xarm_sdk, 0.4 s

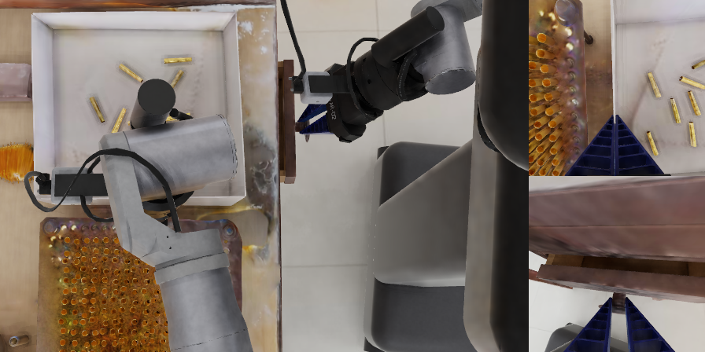R 204 -156 -105, 63 28 -72, 25 -96 -16, 18. L 422 7 62, 31 3 -95, 10 -99 0, 3. Camera 243 110 956, 2 -17 -99, -100 -9 0
right.set_servo_cartesian([203.8, -156.4, -104.7, -167.5, -42.2, 5.9])
right.set_gripper_position(150)
left.set_servo_cartesian([422.0, 7.0, 62.2, -179.9, -18.2, 5.9])
left.set_gripper_position(27)

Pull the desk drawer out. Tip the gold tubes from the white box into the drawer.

right.set_servo_cartesian([121.3, -166.2, -104.6, -167.6, -42.1, 6.1])
right.set_gripper_position(47)
left.set_servo_cartesian([412.4, 3.0, 113.9, -180.1, -18.2, 6.2])
left.set_gripper_position(0)
